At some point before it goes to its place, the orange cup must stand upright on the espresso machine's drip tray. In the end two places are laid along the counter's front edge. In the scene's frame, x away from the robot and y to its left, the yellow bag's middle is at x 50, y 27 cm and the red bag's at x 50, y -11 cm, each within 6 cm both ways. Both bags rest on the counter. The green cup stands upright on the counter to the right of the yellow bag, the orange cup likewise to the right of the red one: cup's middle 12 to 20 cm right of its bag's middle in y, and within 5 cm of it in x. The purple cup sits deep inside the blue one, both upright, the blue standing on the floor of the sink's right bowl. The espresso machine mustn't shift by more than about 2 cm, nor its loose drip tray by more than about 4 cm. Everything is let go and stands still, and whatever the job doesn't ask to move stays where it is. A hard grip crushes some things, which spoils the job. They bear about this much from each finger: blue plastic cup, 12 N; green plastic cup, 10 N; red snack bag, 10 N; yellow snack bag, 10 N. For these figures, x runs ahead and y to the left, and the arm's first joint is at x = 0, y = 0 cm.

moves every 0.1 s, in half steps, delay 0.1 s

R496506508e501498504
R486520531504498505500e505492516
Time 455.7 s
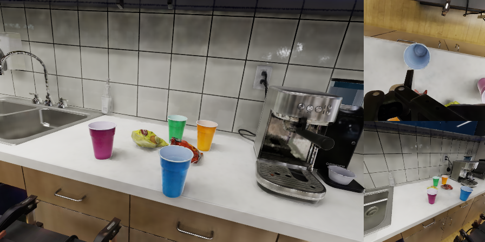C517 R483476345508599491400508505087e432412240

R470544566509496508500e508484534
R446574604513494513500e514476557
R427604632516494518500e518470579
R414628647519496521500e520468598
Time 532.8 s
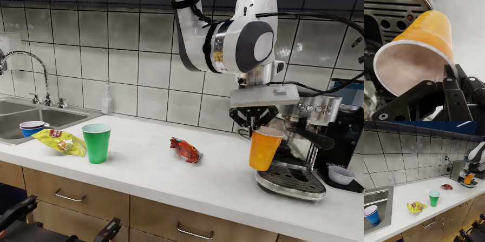C517 R560542380528592527405521524006e475418298

R484488492
R484488492
R487490493
R491492495
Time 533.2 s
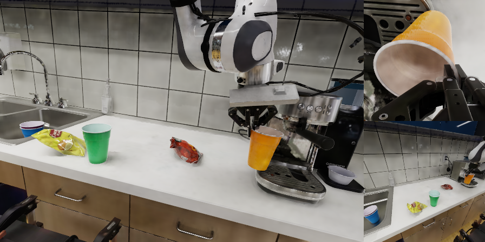C517 R559542379527592528405521523006e474418297

R495496496
hold
hold
hold
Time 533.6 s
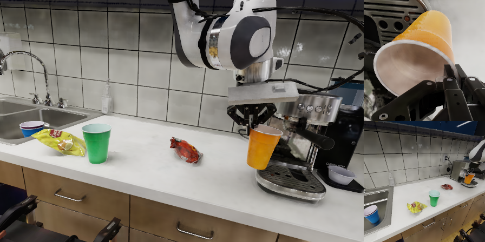C517 R558541378527592528405521522006e473417297

R504502502
R502502503
R502502503
R502502503
R502502503
R502502503
R502502503
R519512498502500496494
R531520494502500493494
R534524492501500494494
R539524488
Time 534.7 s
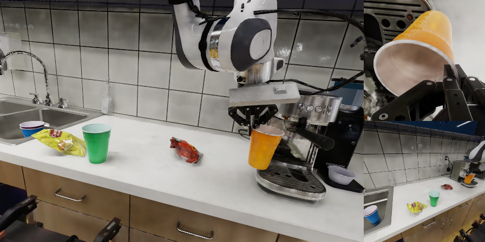C517 R560542378529591529405522523006e474418297

R538520491498500494494
R541514494
R536512498
R533512500
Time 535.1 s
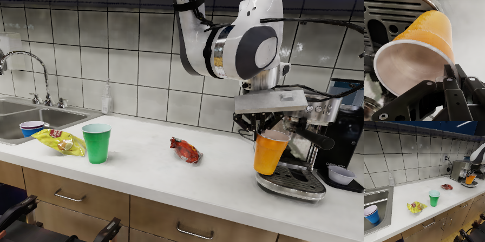C517 R563544376530591529406523524006e476419297

R531512501
R533512500
R534512499
R530510500
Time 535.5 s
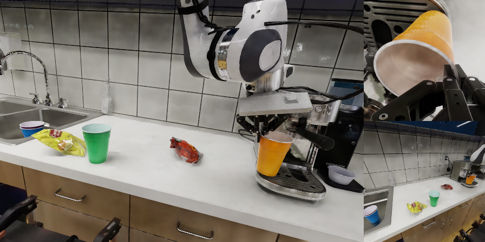C517 R565544376531591529406524524006e477420298

R523510500
R517508502
R514506502
R514506502
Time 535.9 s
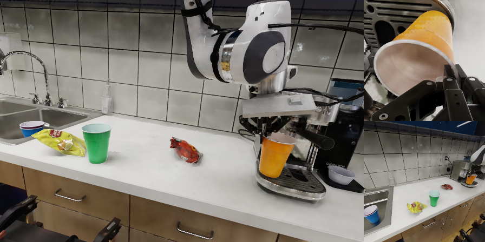C517 R567545376531590529406524524006e479421298

R512506503
R511506501
R507506500
R504504499
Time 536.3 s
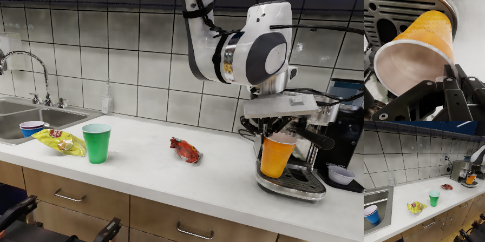C517 R569546376531590529406525523006e480421298

hold
hold
hold
R496498501
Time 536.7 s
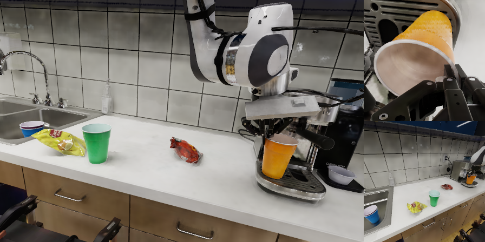C517 R569546376531590529406525523006e480422298

R496498501
R497498500
hold
hold
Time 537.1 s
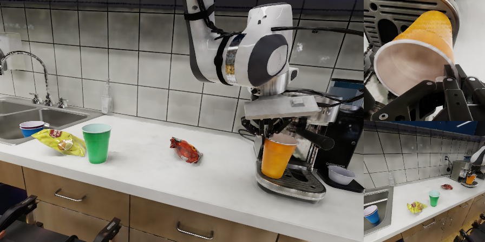C517 R569546376531590529406525523006e480422298

hold
hold
R499498498498500501528
R497496500498500501528
R497496500500500500526
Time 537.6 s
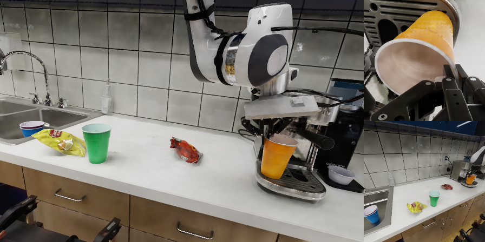C517 R569546376531590529406525523012e480422298

R499496498500500500518
R489472489500500500509
R480448480
R470422470
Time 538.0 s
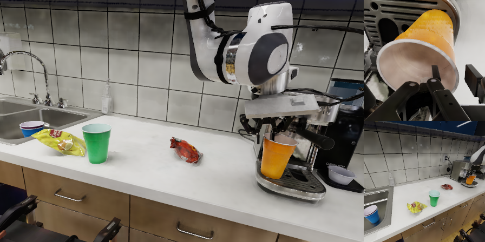C517 R569545376532590529406525523035e479421298

R459408463
R459430466
R464460472
R471488479
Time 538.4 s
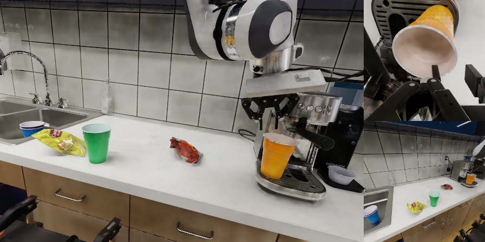C517 R567533374532590528407526525035e472416294

R479504486
R485508491
R488506491
R492502493
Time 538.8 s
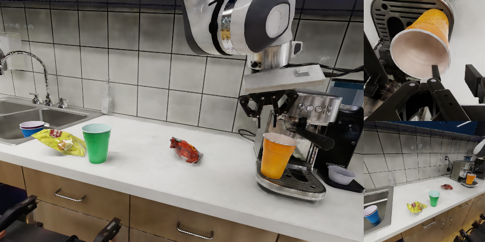C517 R565532372531591528406525524035e470414292

R495498496
R497496500
R500496503
R502496503
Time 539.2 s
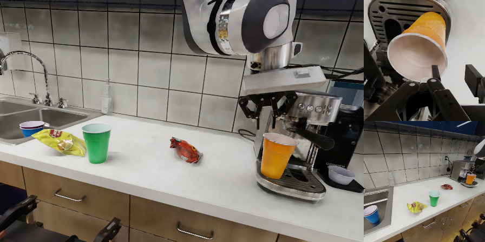C517 R564532371531591528406525523035e469414292

R502498503
R504500502
hold
hold
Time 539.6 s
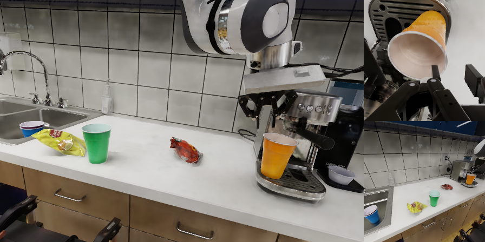C517 R564532371531591529406525523035e469414292

R502504509501502502500e505504504
R498508527500506507500e513510513
R494518555502512516500e524518527
R487528591501522524500e537532548
R480542624498530534500e548546569
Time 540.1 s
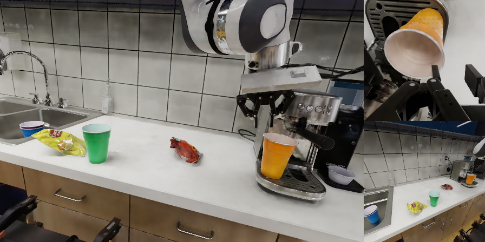C517 R562532374530591529406522526035e470414293

R474554646495536539500e555562591
R467564657489540541500e554576610
R458572661483544541500e548588622
R446576660479546539500e537596630
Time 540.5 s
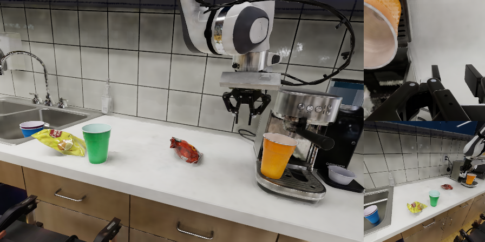C517 R554537393516596524409505540035e473420303

R437576652474546532500e522602634
R432574638472544526500e508604632
R431568621471540518500e496602622
R436560600471536512500e489594607
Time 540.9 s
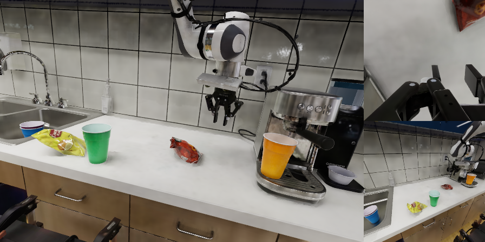C517 R540546415503599513419495558035e475430318

R450548576475530507500e487584588
R473536551480522503500e490566566
R497526525484516499500e496550544
R512518509487510500500
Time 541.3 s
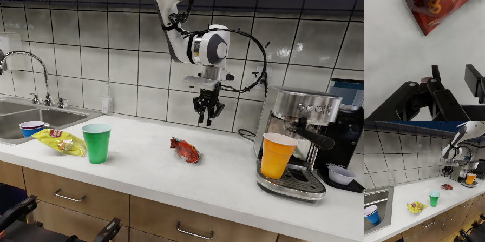C517 R530551427500600505426496567035e473438329

R516514501489508499500
R513512497490508500500
R510514497492506499500
R508514497492506499500
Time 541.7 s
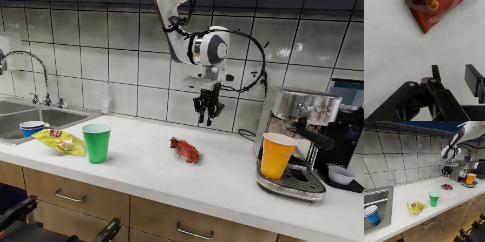C517 R531551427499600503427497569035e473440331

R507514500492504499500
R504508502493502498500
R502504503
hold
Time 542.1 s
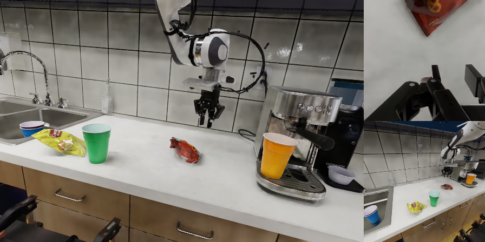C517 R531553427499600500429499570035e474443332

R503498498
R504498495
R504498495
R502498496
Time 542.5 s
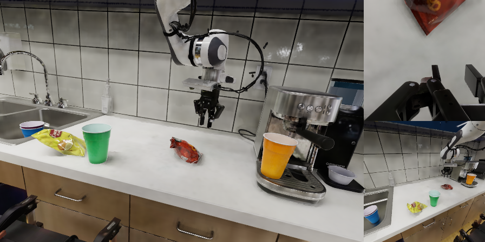C517 R532553428500600499429500570035e473443333

R499498496
hold
hold
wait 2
R498528497501500502536
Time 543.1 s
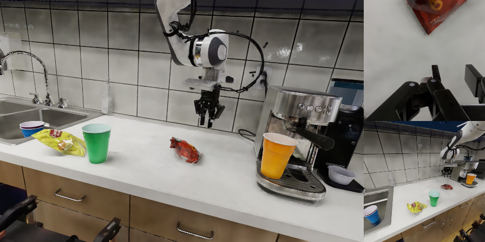C517 R532553427500600499429501570035e473444333

R498558497501500502536
R499560498501500502533
R500578503503500500524
R503588508506500498516
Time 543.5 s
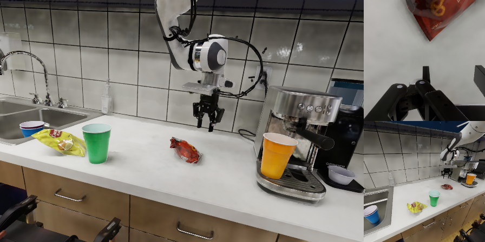C517 R531559426499600497429501570059e474445334

R506574511506500498507
R506570511506500498500
R506564511506500498500
R498558504506500498500
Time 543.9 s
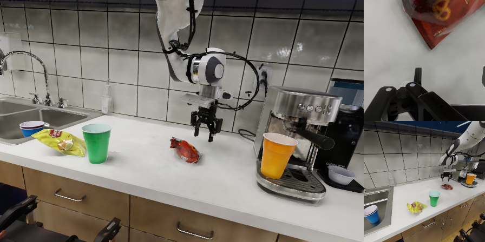C517 R531569425499600497429501570071e475450336

R490556497506500498500
R477542483506500498500
R464530472506500498500
R450516458506500498500
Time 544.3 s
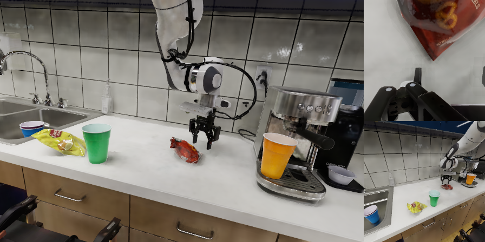C517 R529577424499600497429501570071e476452337

R437502448506500498500
R427490435506500498500
R420484425
R434482437
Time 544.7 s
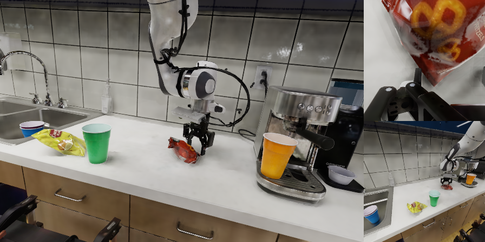C517 R522580417499600498429501570071e474447335

R437482438
R443484443
R447486447
R457488460
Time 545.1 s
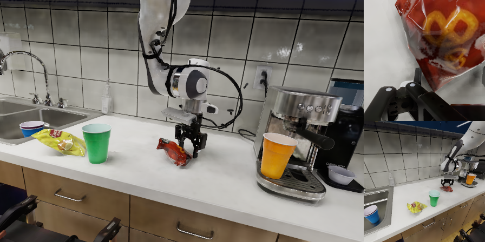C517 R514580409499600497429501570071e470440332

R462486466
R468486472506500498500
R470488475506500498500
R473488478506500498500
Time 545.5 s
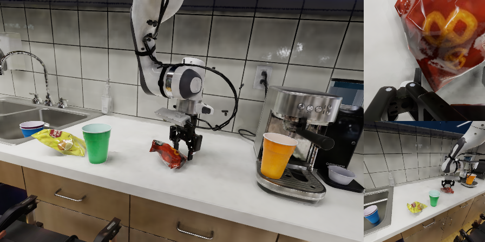C517 R510580404499600497429501570071e468436330

R475488481506502498500
R478488484505502496500
R479488486505500496500
R479488486505500496500
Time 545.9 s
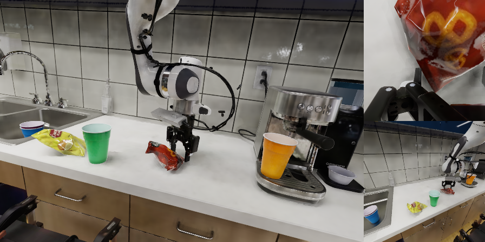C517 R507579401498600497429501570071e467434328

R484490489508500497500
R490490493508500497500
R495490496506500498500
R496488498506500498500
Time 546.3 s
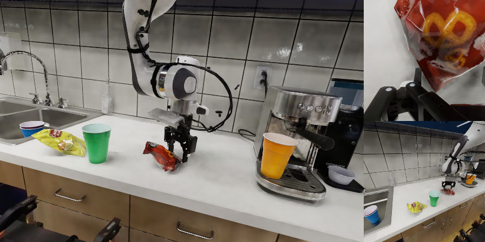C517 R505579400499600497429501570071e467433328

R496488501506500498500
R496490501506500498500
R497490500
R497494500
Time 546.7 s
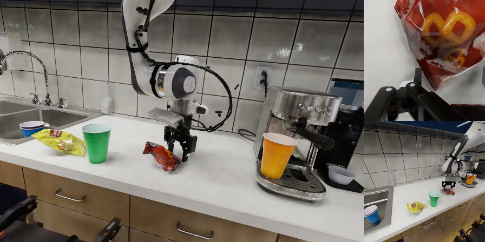C517 R505579400499600499429501570071e466432327

R497496500
hold
hold
hold
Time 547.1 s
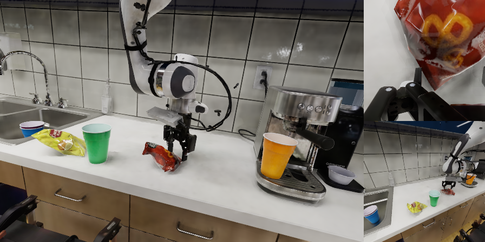C517 R505578400500600500429500570071e466431326

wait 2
R515486516
R529472531
R536454538
R537442535
R531426527
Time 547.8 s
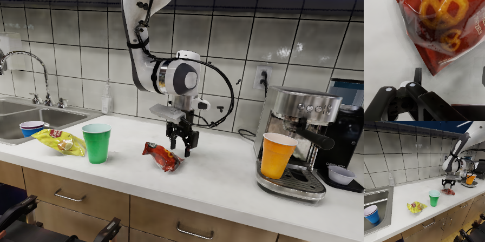C517 R509573404501600502429499571071e466430325

R525414519
R528410504496494501470
R534410492497490500470
R549414472499482496473
